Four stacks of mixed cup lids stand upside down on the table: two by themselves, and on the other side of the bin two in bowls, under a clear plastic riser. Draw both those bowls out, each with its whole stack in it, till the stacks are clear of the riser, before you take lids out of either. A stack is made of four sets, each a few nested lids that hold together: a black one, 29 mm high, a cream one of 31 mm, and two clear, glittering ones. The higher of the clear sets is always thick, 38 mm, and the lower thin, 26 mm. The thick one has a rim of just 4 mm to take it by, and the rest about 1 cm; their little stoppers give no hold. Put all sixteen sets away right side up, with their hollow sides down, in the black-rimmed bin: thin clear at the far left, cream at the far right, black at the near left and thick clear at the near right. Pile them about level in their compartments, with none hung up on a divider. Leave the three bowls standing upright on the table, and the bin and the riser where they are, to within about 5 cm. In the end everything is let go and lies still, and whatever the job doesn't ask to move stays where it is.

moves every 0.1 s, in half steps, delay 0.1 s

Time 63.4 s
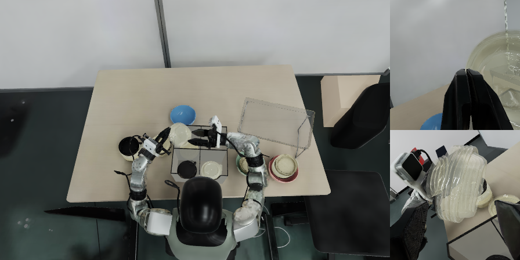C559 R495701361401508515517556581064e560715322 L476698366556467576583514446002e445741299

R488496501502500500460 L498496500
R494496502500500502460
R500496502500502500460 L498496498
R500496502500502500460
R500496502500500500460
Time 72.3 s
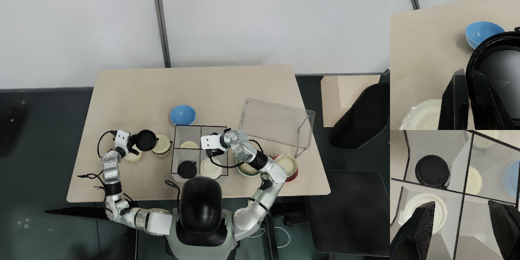C559 R510715357440579513490477597052e568694319 L440722374537532587592501460004e430723296

R476454505472516536500 L564452491525510489497
R478456503474516535500 L562454491525510489497
R478458501474514535500 L562456491525510489497
R480462499474512537500 L562456491525510489497
R480466499472512538500 L560454491525510489497
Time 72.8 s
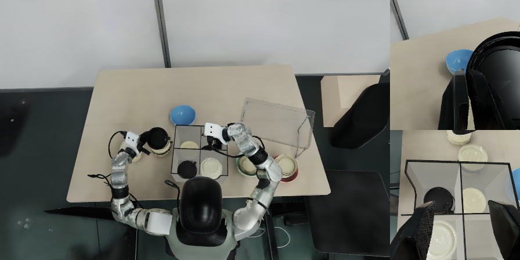C559 R506708359424564508508497600052e565695321 L454714372546513588589502454004e434729297

R482466497472512538500 L558456491526510491497
R482466497472510538500 L558460491525510489497
R484468495474510537500 L556466491525510489497
R486470495474510539500 L554468491525512489497
R490474493483504527500 L534478494516508495497
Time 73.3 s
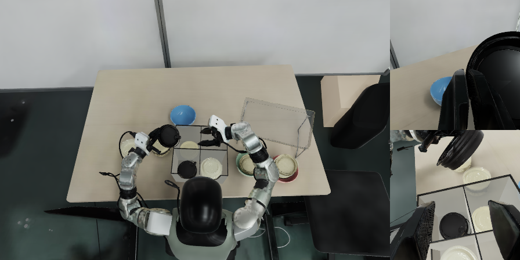C559 R504704361410543507518522596052e564700322 L466705371552492585585504448004e439734299

R487474491485502525505 L528482495516506495497
R487476491485502525505 L528484497516504495497
R487478489485502525500 L528484497516504493497
R491478490487502525500 L524486497514506495497
R491480490489502523500 L520488495514506495497
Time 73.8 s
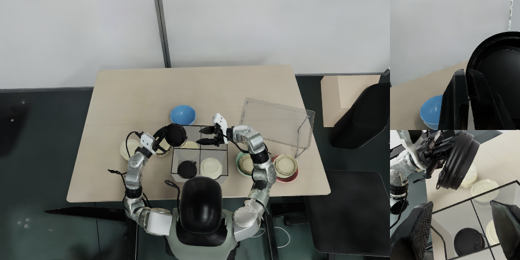C559 R503703362404528509520538590056e563705322 L473702370556480581583507444004e442737300

R491480488489500523500 L520488497514506495497
R491480488491500520500 L518492497512504495497
R489480487489500523500 L516494497514506493497
R489482487487502527500 L516494497516508491497
R489480487487502527500 L514496497516506493497
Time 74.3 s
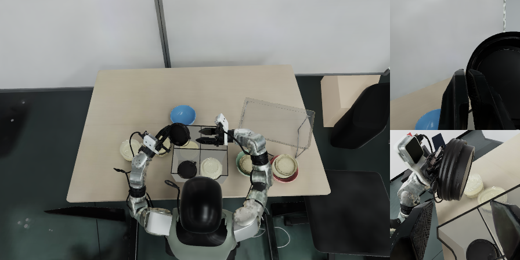C559 R503703363402514513518551584056e563711321 L476699370558470576581510442004e445739301

R491478484495498516500 L508498500510504495497
R493478484502494508500 L504498498
R493484484504494504500
R493486486506494502500
R493486486506494502500
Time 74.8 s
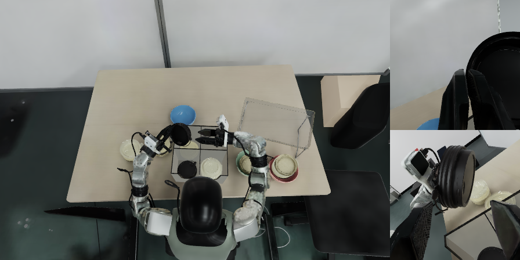C559 R502702362401507515516557581056e562715321 L477699369559465573580512441004e447741301

R493486486504494502500
R493488488504496502500
R496492494
R500496496
R500496500
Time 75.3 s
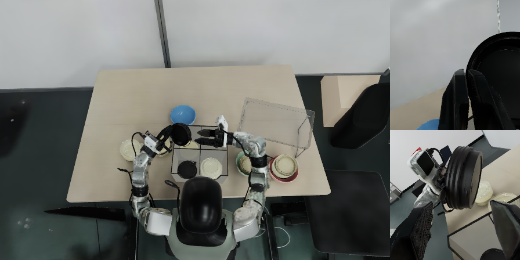C559 R501700361401506512514555582056e562715321 L477699369559464572580511441004e447741301

hold
hold
hold
hold
R474506503496500502500
R446512505494502502500 L500498500
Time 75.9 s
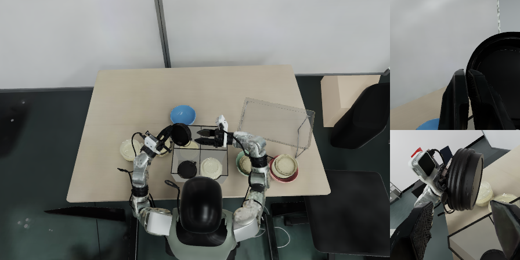C559 R501700361401505512513555582056e561715321 L478699369559464572580511441004e447741301

R448510505
R468506504
R486502503500500500492
R490502501500500500492
R494502500500500500460
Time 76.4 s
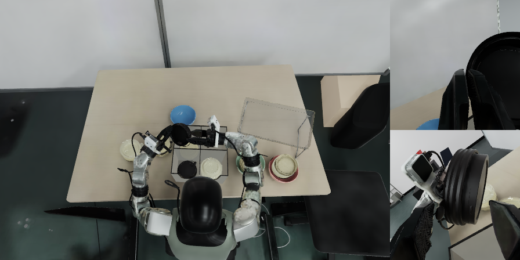C559 R494701362401504513513557581052e557717323 L478699369559464572580511441004e447741301

R496502498500500500460
R496502498500498500464
R496502498500498500467
R496502498500498500467
R498502496500498500467
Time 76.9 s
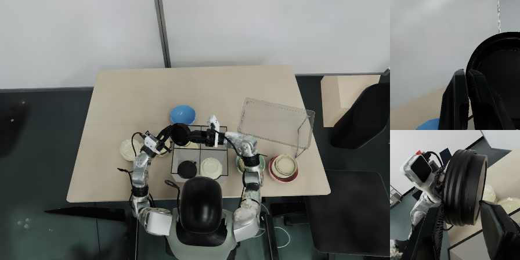C559 R493701362401504514514557581034e557717323 L477699369559464573580511441004e447741301

L500500500500500500515
R498502496 L500500500500500500515
L489496487500500500511
L479492473
R506504500507496486490 L477496475488498507500
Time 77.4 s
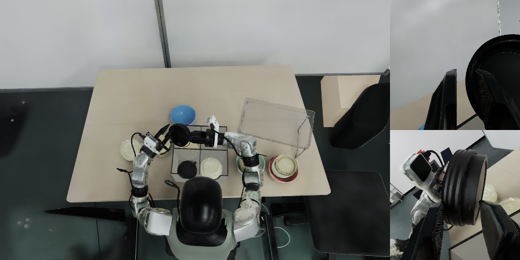C559 R493701361401504512512557581034e557716323 L477698368559464573580512441018e446740301

R514508501517494471490 L481500483479498513500
R520512499522492461490 L484514497471496518500
R522516495522492459490 L480526503469496516500
R520518491520492459490 L477534511469496516500
R519518489522492459490 L473540515469494516500
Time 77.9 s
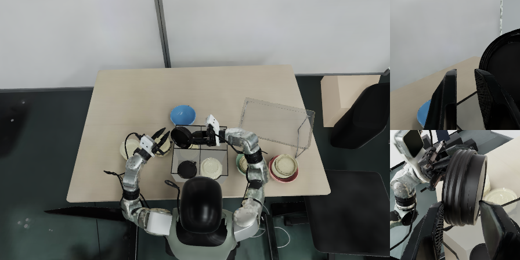C559 R495702359403524506516543589034e559707324 L473700366561484578579512440018e439735299

R517518489524492459490 L469550524469494516500
R517516489524492459490 L469558526469494516500
R515516489524492461490 L466566532467496518500
R514518491526492461490 L462570534467494520500
R512520491526492463490 L456574536467492520500
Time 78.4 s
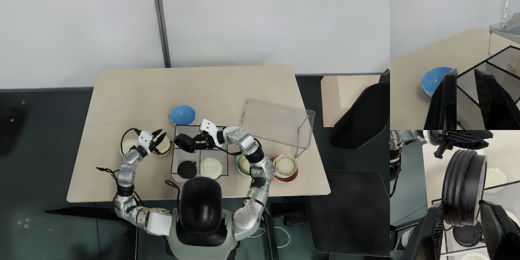C559 R497704354414550503516521596034e560697323 L468710370560509580579509440018e435728300

R510522493528492462490 L456578538469492520500
R508524494528492464490 L454578538469492520500
R504524496528494464490 L454578538471494520500
R504516502519498477490e498474494 L465554526479494513500
R502518504521498477490e496476496 L463554524479494513500
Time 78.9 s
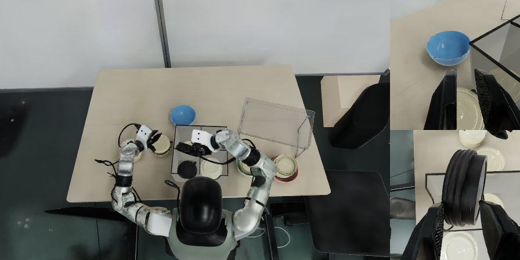C559 R497708350430571507508499600034e559691323 L461725378555535576580506440018e434723304

R498526500521492475490 L461558526477494517500
R492538494526488469490 L454566532473492521500
R490546499530488468490 L454572530469492522500
R492558504532490468490 L457568524467494522500
R492562508533490472490 L465564516469494520500
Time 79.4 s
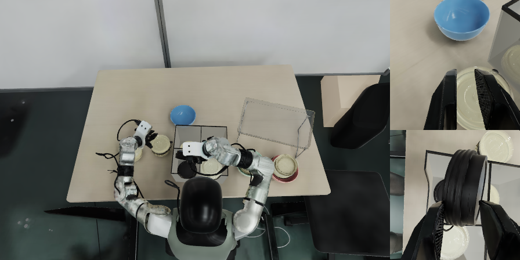C559 R495717346447584512495483598034e556688323 L455736384548554569581505441018e436718311

R497544512525494483490 L470548508477496515500
R499536516519498489490 L480532503483496511500
R501530518516500491490 L486518503488498509500
R499530516514500493490e494504502 L492512502490498509500
R501524516512500495490 L492512502492498506500
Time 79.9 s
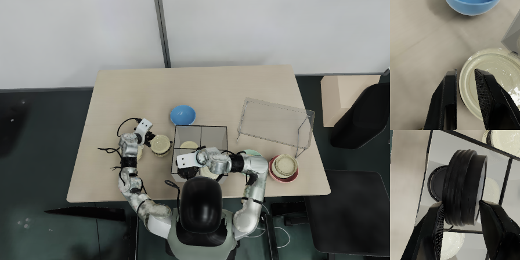C559 R494728346458589520483471594034e553690325 L451743386541568561581504442018e440714317

R499520510508500498490 L494508502494498504500
R499514512508500500490 L494506502494498504500
R497512510508500500490 L494502502496498504500
R499510512508502500490 L496504502496498504500
R497508514510502499490 L496504502
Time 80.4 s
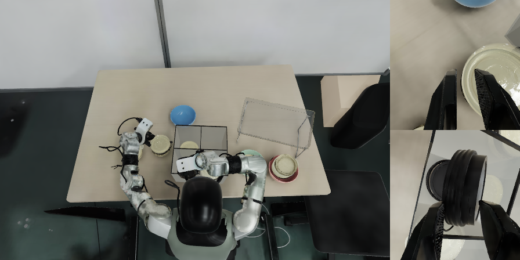C559 R494733345461590522479468592034e552691326 L451745386538572558581504442018e442713319

R499508518510504499490 L496502502496500502500
R499502516508504502490 L496500502
R499496516506504504490e502494498
R499494516504504504490e504492498
R499494514
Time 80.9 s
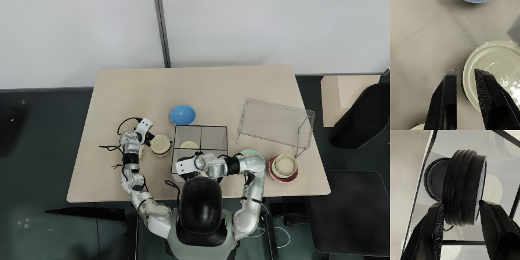C559 R494735346463590525478466591034e551692326 L450745386538574556581503442018e443713320

R499492514502506504490
R499490514504504504490
R499490512504504504490
R498494508
R498494506
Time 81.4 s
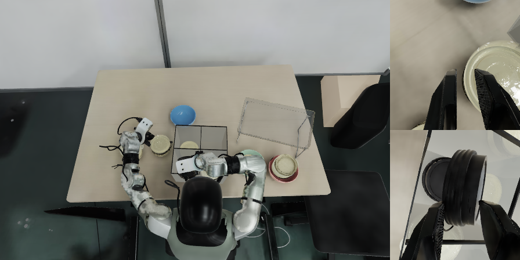C559 R494735347463589525479465591034e551692326 L450745387537574557581503442018e443713320

R498498502
R500498502
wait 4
R496528504 L500524502
R492556508 L502548502
R492560508 L500554502
R494544508 L496540500
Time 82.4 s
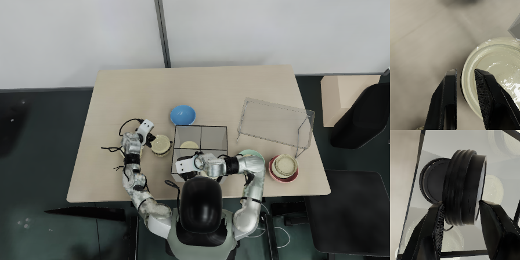C559 R493740348462589526480465591034e551694326 L451750387538574556581502441018e444714320

R498520506 L496522500500498502482
R498512504 L496512498500498502482
R498504504500498500514 L496512496498498500494
R498502506 L498512496
R498500502500498500509 L498508494
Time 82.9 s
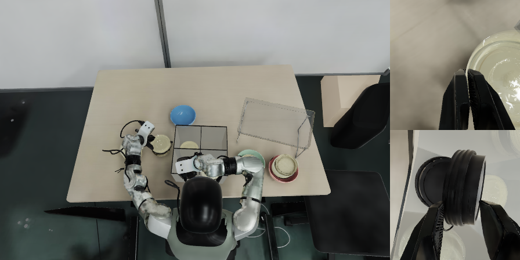C559 R493743350462589527480464591039e551697327 L451752387538572557581504441004e444716320

L498504494
R508486496 L498486494
R514474491 L496470494
R510472491493510510500 L498452496508498498498
R499480488485518521500 L502440498520500493498
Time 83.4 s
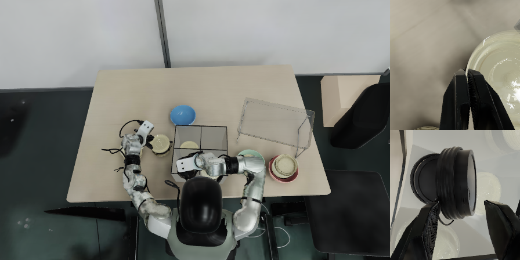C559 R494740351461588528481462591044e552696326 L450750387537573557582504442003e443715319

R494482496481526529500 L510426495527502487498
R492478500482526531500 L514414495529502484498
R490472507482526533500 L518406491531502484498
R489470511482526533500 L519406487531502482498
R489466513480526533500 L525406485531502482498
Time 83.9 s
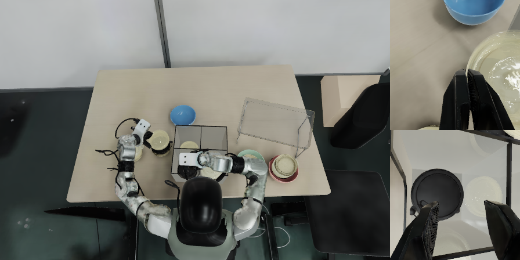C559 R493736351448581527505471596044e555701326 L451736385542560568582508443003e437716313

R489464511478524533500 L527406483529504482498
R489460511478520535500e512506495 L529410480529504482498
R491458511478520535500e514502495 L529414478529504482498
R493454510476518537500 L531420476529504480498
R492452508476516539500 L533424476529504480498
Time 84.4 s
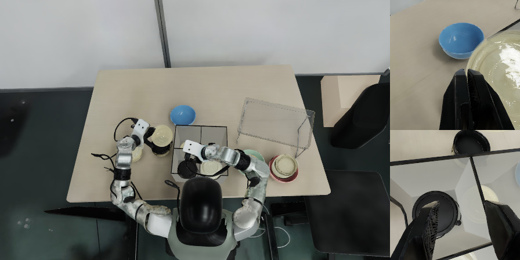C559 R492728356435570528528488595044e557703325 L457720381549540577581510443003e434718308

R501448510476514539500 L535432476527504481498
R502444508476512541500 L537436474527504483498
R508442508476510541500 L535444474527504483498
R510440503476506541500 L537450474527504483498
R516440503478504543506 L535456476527504483498
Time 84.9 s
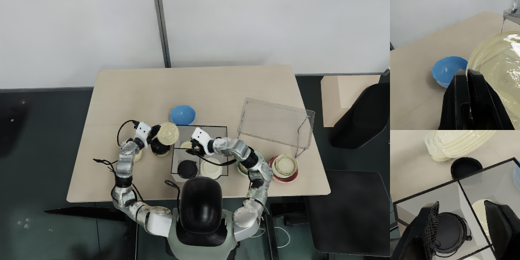C559 R494717360421554527540513591044e561705323 L465708376556518581581510442003e435723306

R518440499478502543506 L535458476527504483498
R520444497480498543506 L533464478527504485498
R518448493482494537500 L529470480523504487498
R514460491486494531500 L521478485519504489498
R511466489487494529500 L517484487516504491498
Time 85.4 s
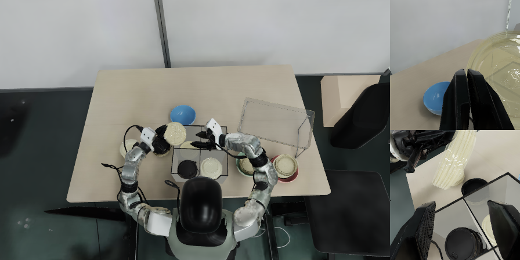C559 R499707362409534524536536586051e565707321 L472702372559496581581511442003e438730305

R509472489487492527500 L514490491514502491498
R507474490489492525500 L512492491514502493498
R505478490491492520500 L510494493512502493498
R503484490493494516500 L508496496508502496498
R499484490493492520500 L512498495510502493498
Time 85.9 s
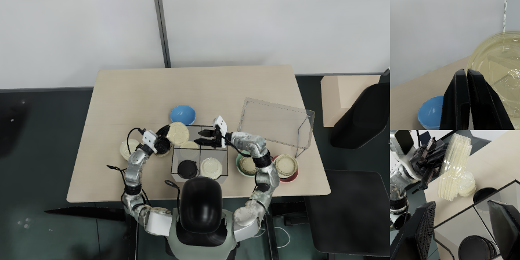C559 R502703362404521520528547584051e567708320 L475699370560484579580510441003e441734304

R497486490491488526500 L516500493514502493498
R495484490489488529500 L516500493516504491498
R496488492493490518500 L510498493512502495498
R496492492497494510500 L506500496
R496496492498496504500 L502504498
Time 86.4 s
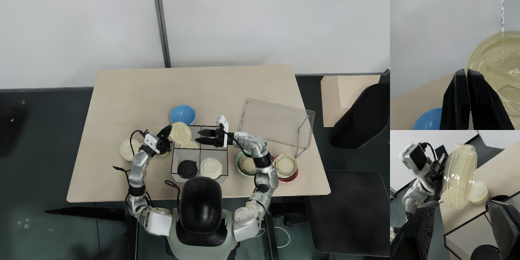C559 R502701362401508515517554582051e567711319 L477698370559474576580511442003e444738303

R496498492 L504504498
R496498492 L504504498
R495498490 L504506498
R495498490 L502504498
R496498492
R498498496
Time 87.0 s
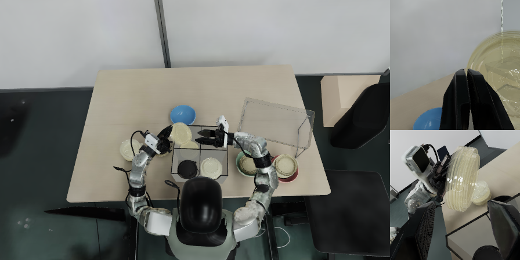C559 R502700361401507514516555582051e567711319 L478699369559474576580511441003e444738302

hold
hold
hold
R474504503496496504500
R450508507491494511500
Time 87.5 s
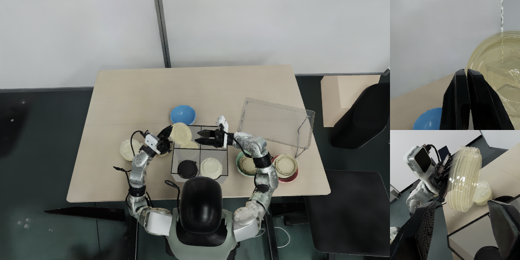C559 R501700360401506513514555582051e566711319 L478699369559474576580511441003e444738302

R454508510490496509500
R475506511
R490502509500502498493
R494500504502502498493
R498500504502502498460
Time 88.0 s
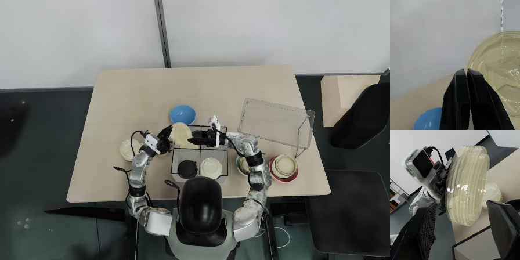C559 R494702361401502510510560579048e562713321 L478699369559474576580511441003e444738302

R498500502502502498460
R498498500502500500468
R498498500502500500470
R498498500502500500470
R498498500502500500470
L500498500500500500516
L500498500500500500516
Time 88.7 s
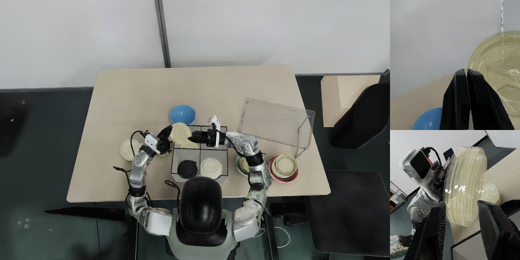C559 R494702362401503511511560580031e562713322 L478699369559474576580511441005e444738302

L491494484500500500512
L480488471
R502502502509498485490 L462498470490496503500
R504506504517496471490 L451508477480490507500
R508512508522496461490 L439528489470486510500
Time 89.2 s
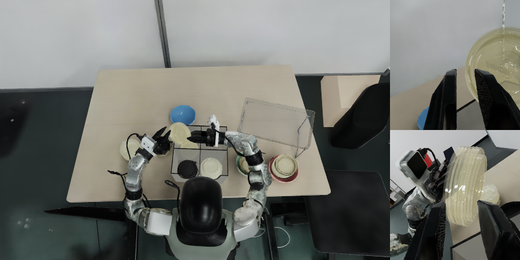C559 R493700361401506510511555583031e561711322 L473699366558478578581512443018e441737299

R513520509520496459490 L434540497470486508500
R511518509513498473490 L452530501480490503500
R513518511511500473490 L448532505480490503500
R515514511515500471490 L442538507478490505500
R515510511513500473490 L448534509480490505500
